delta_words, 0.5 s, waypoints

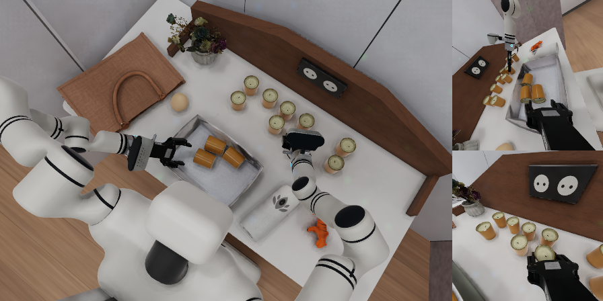R 219 1067 345, 9 74 67, 99 0 -14, 51. L -143 1043 285, 76 65 5, -38 51 -78, 61. Camera 1118, -1 96 27, 100 1 0

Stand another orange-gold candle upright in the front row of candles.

R left 1 down 3 near 3 tipaway 0 open 11 L right 0 tipaway 0 open 1
